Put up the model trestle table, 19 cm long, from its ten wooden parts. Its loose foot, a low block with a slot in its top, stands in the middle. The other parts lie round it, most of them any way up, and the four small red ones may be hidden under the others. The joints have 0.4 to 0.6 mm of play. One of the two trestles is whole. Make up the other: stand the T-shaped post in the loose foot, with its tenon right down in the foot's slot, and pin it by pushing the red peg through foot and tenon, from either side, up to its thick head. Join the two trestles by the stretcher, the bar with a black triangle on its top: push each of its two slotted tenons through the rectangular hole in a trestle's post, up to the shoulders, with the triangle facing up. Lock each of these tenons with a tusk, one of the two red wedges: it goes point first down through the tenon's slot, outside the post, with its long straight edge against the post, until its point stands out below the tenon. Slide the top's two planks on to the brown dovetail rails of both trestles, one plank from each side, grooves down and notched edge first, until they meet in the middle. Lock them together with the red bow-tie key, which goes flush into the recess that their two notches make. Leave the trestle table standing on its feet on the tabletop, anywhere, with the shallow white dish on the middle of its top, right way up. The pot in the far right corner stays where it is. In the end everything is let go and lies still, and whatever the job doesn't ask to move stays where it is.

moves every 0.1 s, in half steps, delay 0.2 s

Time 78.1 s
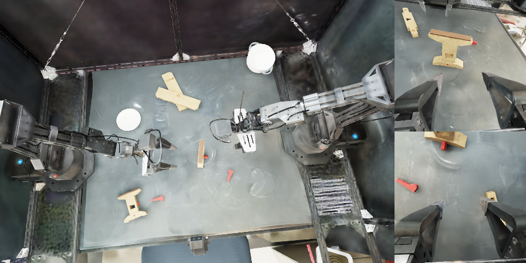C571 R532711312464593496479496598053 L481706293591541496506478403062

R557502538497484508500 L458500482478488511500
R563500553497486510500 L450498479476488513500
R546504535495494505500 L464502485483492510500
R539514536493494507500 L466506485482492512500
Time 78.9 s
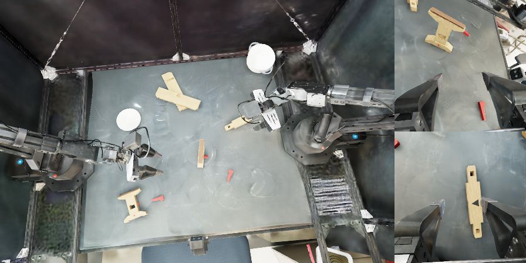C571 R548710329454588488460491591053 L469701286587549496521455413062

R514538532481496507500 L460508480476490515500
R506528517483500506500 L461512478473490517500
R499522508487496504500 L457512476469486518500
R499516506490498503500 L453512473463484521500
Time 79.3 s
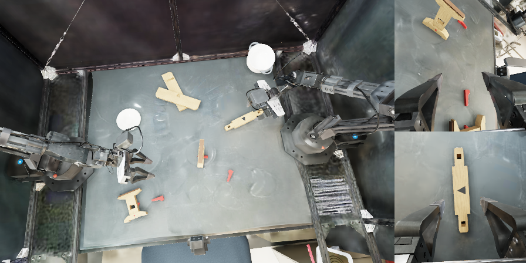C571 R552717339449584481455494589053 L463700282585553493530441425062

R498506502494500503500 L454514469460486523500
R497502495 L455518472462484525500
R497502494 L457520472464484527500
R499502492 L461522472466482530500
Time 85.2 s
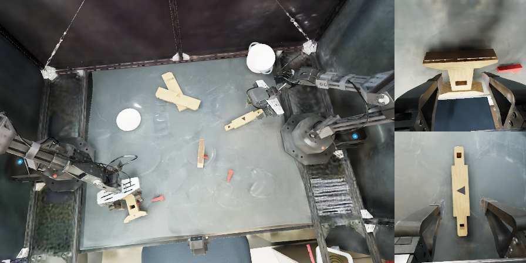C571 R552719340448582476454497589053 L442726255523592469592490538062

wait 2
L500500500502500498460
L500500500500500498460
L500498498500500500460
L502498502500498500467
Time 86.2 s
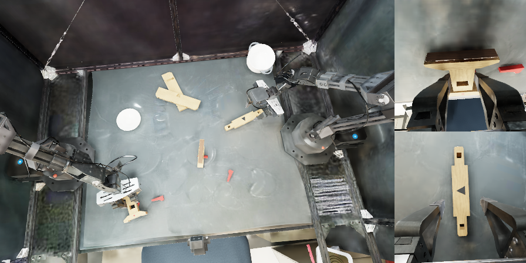C571 R552719340448582476454497589054 L442726255523592469592490538034

R488538486498500498500 L500486498
R486540486 L502484498
R488536486 L508480501
R489528488 L510482501
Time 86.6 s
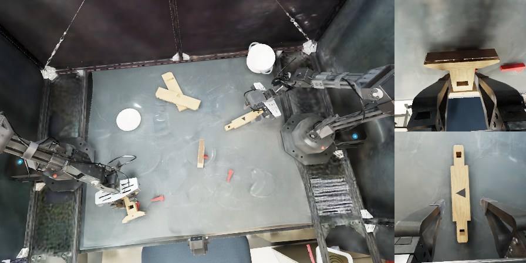C571 R550724339448582476454497589054 L440725255521592468592491537034

R495522491 L512486502
R495516493 L510484501
R495514491 L512480502
R493514491 L510476501
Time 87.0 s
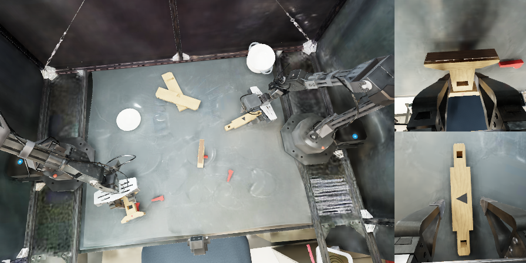C571 R548728338448582476454497589054 L440723255521592468593492537034

R495512491 L510480501
R497508494 L510482501
R501504494 L510484501
R501502494 L510486501
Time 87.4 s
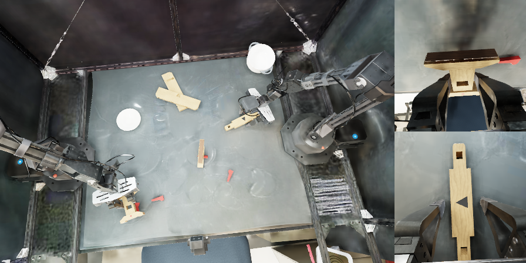C571 R547730337448582476454497589054 L440721255521592468593492537034

R503502494 L510490499
R503502494 L510494499
R503500494 L512494500
R503500494 L512494502
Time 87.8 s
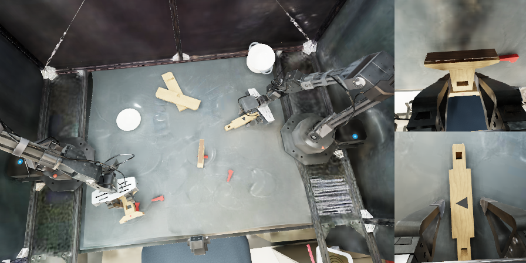C571 R547731337448582476455497589054 L440719255521592468593491537034

R503500496 L510496499
L508498501
L506498501
hold
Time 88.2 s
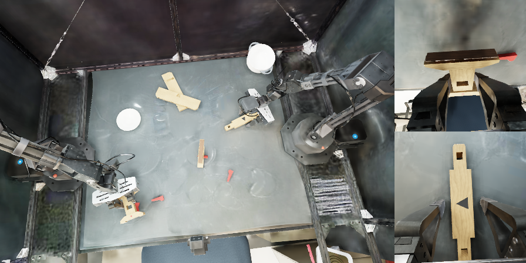C571 R547731337448582476455497589054 L441719255522592468592491537034

hold
hold
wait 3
R498500502498500500460
R500500502498500500460
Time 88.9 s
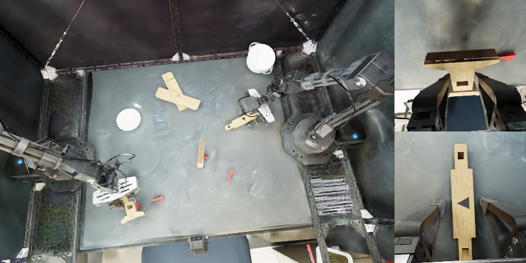C571 R547731337448582476454497589054 L442719255522592468592491538034

R500500502500500500460
R497500504500502500470
R497500506500502500470
R499500504500502500470
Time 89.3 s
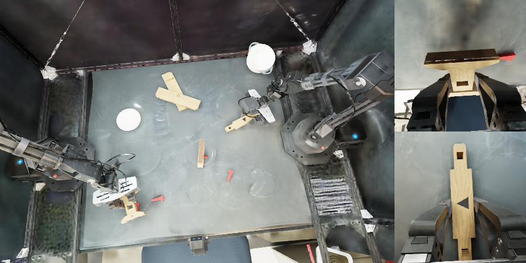C571 R547731336449582475453498588032 L442719255522592468592491538034

R497492504 L496496499502504500490
R498486502 L494490499504508501490
R499466506 L486478496508516499490
R501446510 L483468492512524500490
R506428517 L482460487518532499490
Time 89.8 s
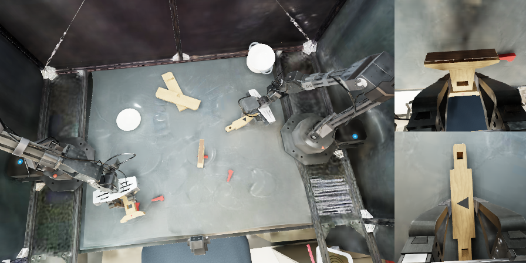C571 R548730336449582474454500589031 L441718255520593469593491535034

R511418520 L478458487522536501490
R508438515 L483470490516528500490
R512438516 L487472492518526500490
R518430517 L491470493520526499490
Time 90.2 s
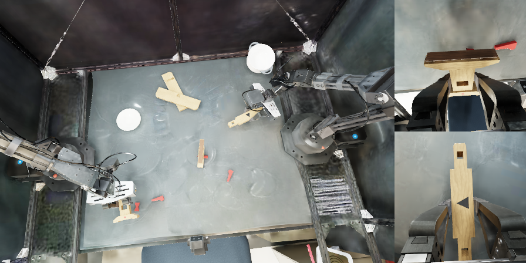C571 R550719337449582474454500589031 L439712254515596476598490519034

R516436518 L489474490518524499490
R505432511506496503490 L493474491522526499490
R495422503508490503490 L495470493527528498490
R492438503506492503490 L495480493522522499490
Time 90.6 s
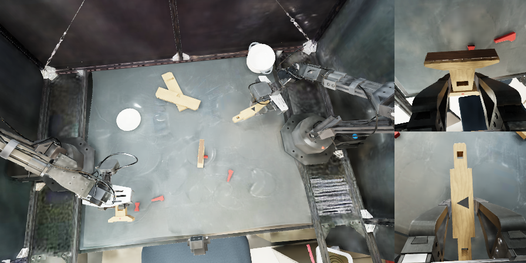C571 R553709339449582474454499589031 L437708254512598485599489505034

R475444490507486505490 L495484491522518499490
R458440482507478507490 L499484494524518499490
R456442480507478509490 L499484494524520499490
R449446477505476507490 L501486494524518499490
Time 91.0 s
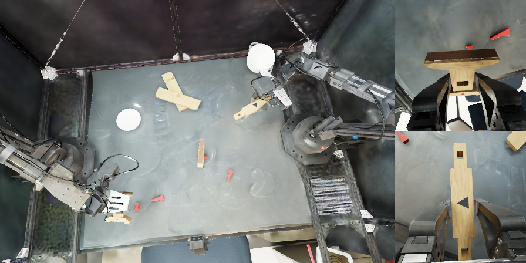C571 R551699338450582474448496585031 L437705253511599498599489492034

R443446472505476507490 L503486494525516497490
R436444467505472507490 L501486494527518498490
R455460478503482506490 L499488496518514499490
R453462477501484504490 L503490496519512497490
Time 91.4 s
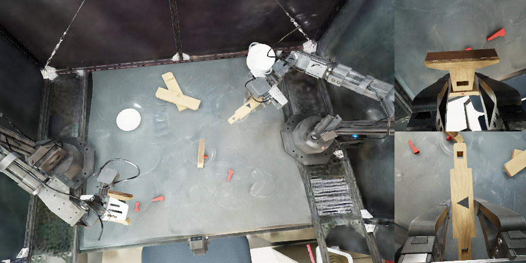C571 R543691333452582469436492576031 L438702252511599511598491482034

R443458474501482504490 L506490499523510495490
R433452462501476504490 L506488499527514496490
R449462473501484504490 L504490499519512497490
R449466473499486504490 L504490499519510497490
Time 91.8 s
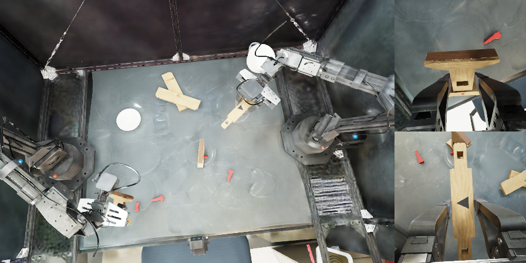C571 R535685328455582464427490568031 L439701252513596523597493475034

R440464469500484502490 L506492499523510495490
R429460460500480502490 L507490495527512496490
R448468469499486504490 L505490495521510497490
R448470471499488504490 L506490497521508495490
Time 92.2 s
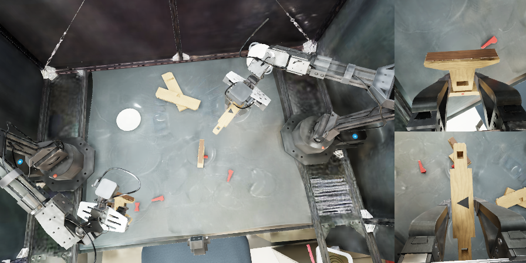C571 R526680323459582459421490560031 L440700252516593534595495470034

R438468467500488502490 L508490497523508493490
R425466457500484502490 L508490497527510492490
R446474466500488502490 L506490497521508495490
R446478466500490502490 L508490497521506495490
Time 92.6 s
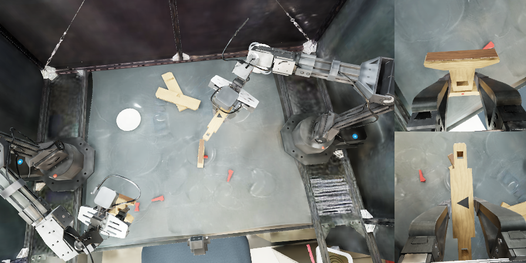C571 R517677318463582456416491553031 L441699252519587546594497466034

R436476463498490502490 L510488497523506491490
R426476453498488502490 L510490497527508492490
R446478464500492502490 L508490497521506493490
R446482464500492502490 L510490499521506493490
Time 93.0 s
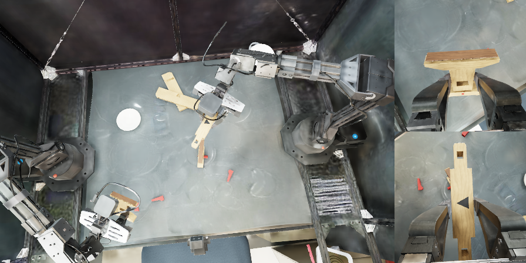C571 R507675312468582453412493548031 L443698252523579556593499463034

R436484463500494502490 L512490498523504491490
R425488455498492500490 L512490498528506490490
R446484464500494502490 L507490495521506493490
R448488465499494504490 L508490497521504493490
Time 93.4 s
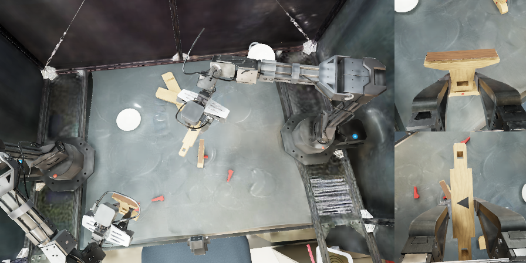C571 R497675306472583451410496544031 L445698252526570566593501462034

R439490461499494504490 L512490498524504489490
R428496454498494502490 L514490498528504488490
R448490465 L508490497519504493490
R453496463 L510488497521504491490
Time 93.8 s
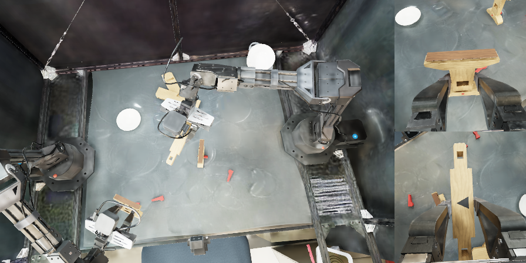C571 R487677300476583450409498540031 L447698252530560575592502461034

R447504462499496504490 L517488496526504487490
R447508460499496504490 L517490496528502488490
R457520458499496506490 L519490495530502484490
R463528461499498508490 L523490497535502483490
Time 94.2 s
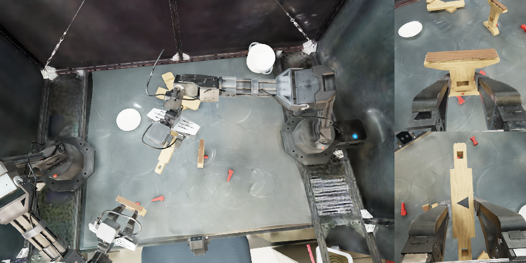C571 R478682294479583449408500538031 L450698252533547582592503461034

R474514470499500508490 L517488494526502485490
R480514473499500508490 L519488495526502485490
R483516475499498508490 L519488495526502485490
R487522476499498506490 L519490497524500485490
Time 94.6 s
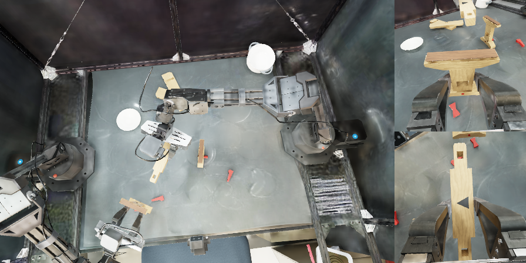C571 R474691289480584449407501538031 L454698252535529589593503462034

R493510481499500506490 L510488497516500490490
R495504481497500506490 L510488499514500490490
R494502483497498506490 L512488502514500490490
R494504483497498506490 L510488501514500490490
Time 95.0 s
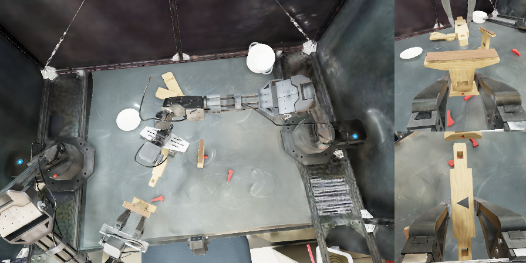C571 R472697287479584449407500538031 L456699251537516592593502463034

R494498483497500506490 L510488501509500491490
R494494485499500506490 L510488501509500493490
R496492485499498506490 L508486501507500493490
R496490485499498506490 L506486501507498493490
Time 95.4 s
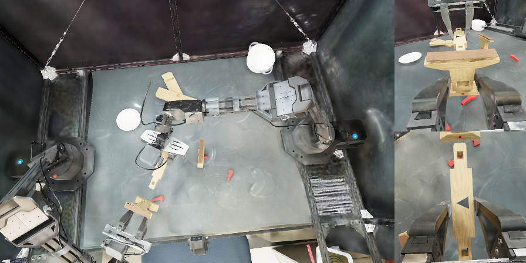C571 R471701285479584449407500538031 L458699251537508592593501463034

R496492487497498506490 L506488501507498493490
R495492489497500506490 L506488501507500495490
R495484489499500506490 L504488501
R495480489499500506490 L502486500
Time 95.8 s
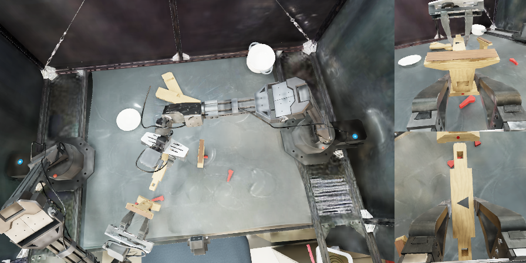C571 R471703284479584449407500538031 L459699251537504593593500463034

R495476489497498506490 L500486502
R497478492497498506490 L500486500
R497476494499500506490 L500486500
R497474494499500506490 L500488502
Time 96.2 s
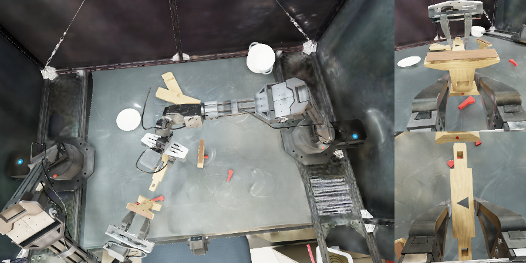C571 R471704284479584449407500538031 L459699251537502593593500463034

R497474494 L500490502
R499476496 L500492500
R496478497 L500492502
R496484499 L500496500
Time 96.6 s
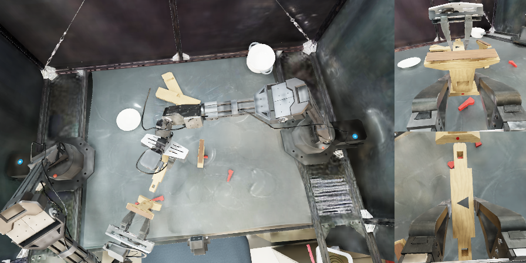C571 R471704283479583449407499537031 L459699251537501593593500463034

R498490500
R498494500
hold
hold
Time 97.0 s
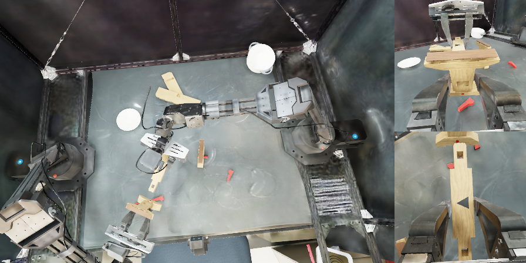C571 R471702283478583449407498537031 L460698251537502593593499463034

hold
L501498508
L502500514
L505500521
L507500523
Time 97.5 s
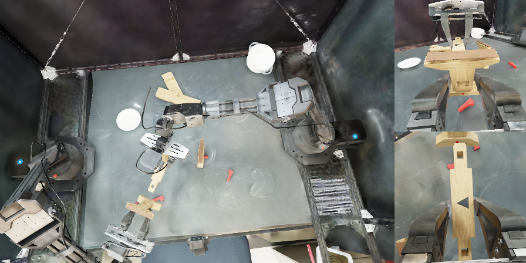C571 R471702283478583449407498537031 L460698252537501593593499463034

L507502523500500498490
L505500519
L504502515
L504502515
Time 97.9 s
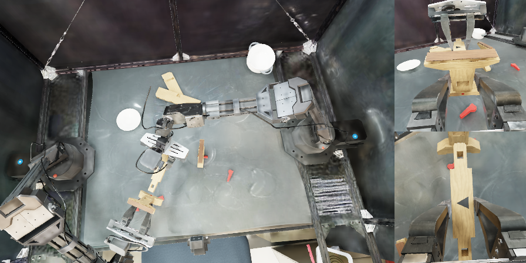C571 R471702283477583449407498537031 L461697256537501593593500463034

L506502515
L504502513
L503502508
L501504504
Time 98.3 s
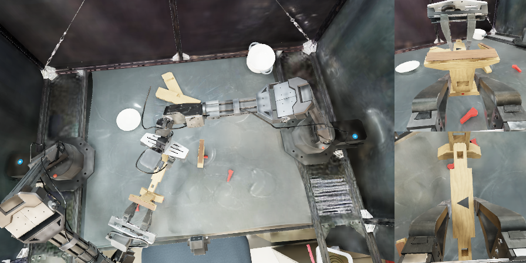C571 R471702283477583449407498537031 L461697258537501593593500463034

hold
hold
L501502504
L501502506
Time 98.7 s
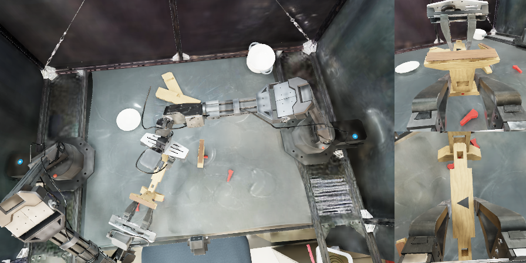C571 R471702283477583449407498537031 L462697259537501593593499463034

L503502508
L507502511501500496490
L507502511
L505502509
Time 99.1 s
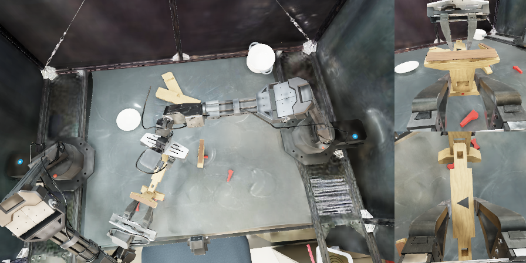C571 R471702283477583449407498537031 L462697260537501593593499463034

L501500506
L500498502
L500494500
L500492500
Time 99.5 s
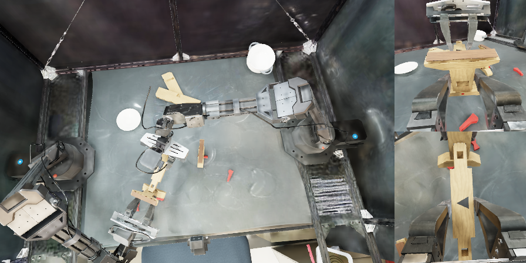C571 R471702283477583449407498537031 L463697261537500593593498463034

L500492502
L500494500
L498496502
hold
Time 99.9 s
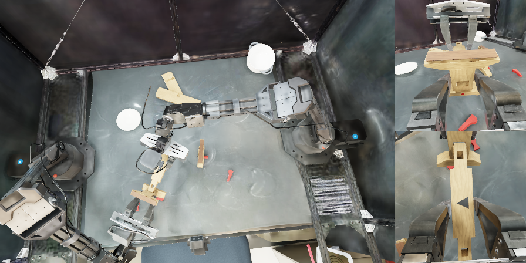C571 R471701283477583449407498537031 L463696261537500593593497463034

hold
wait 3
L499496504
L499494504
L501494504494500503490
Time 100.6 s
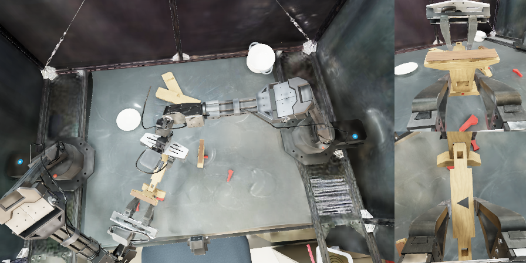C571 R471701283477583449407498537031 L463696261537500593593497463034

L501494506487500506490
L503496506481500507490
R500504500 L503496508477498509490
R500506500 L503496508475500509490
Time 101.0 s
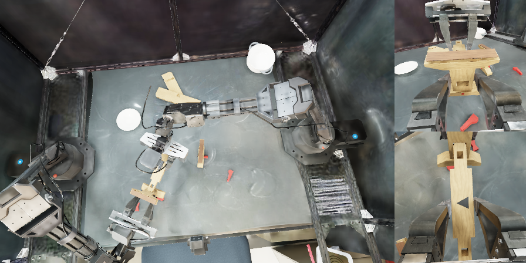C571 R470701283477583449407497537031 L462695262538506592593498462034

R500506500 L505496509475500509490
R502506498 L505498509477498509490
R502506498 L505498509477498507490
R500504498 L509500511481500505490
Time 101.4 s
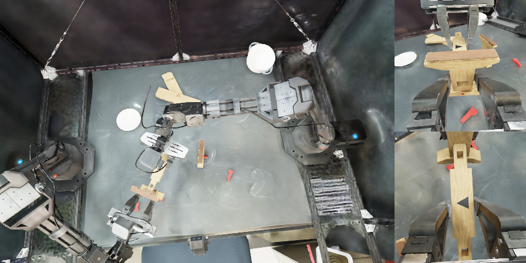C571 R470701283477583449407497538032 L463695263537522590593498462034

R500504498 L510502514487500504490
R502506498 L510504517494498501490
R501502496 L509504519
L508504515
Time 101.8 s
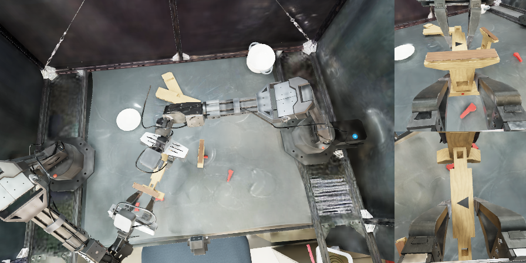C571 R470701283477583449407497537032 L463695264536532588593498463034

L508504515
L508504515
L510502517
L510502517
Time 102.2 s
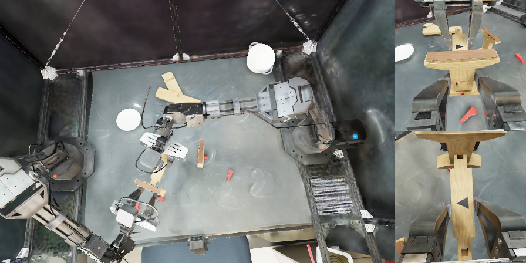C571 R470701283477583449407497537032 L464695267536533587593498463034

L509502519
L510502517
L508504517
L508502515
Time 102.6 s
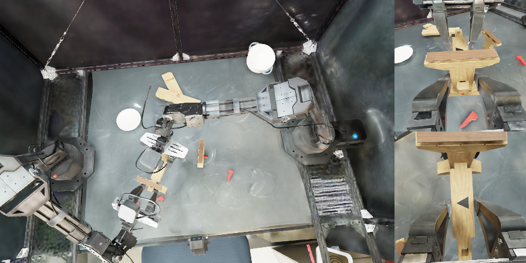C571 R470701283477583449407497537032 L465695269536533587593498463034

L507502511
L505502509
L503504506
L503504505
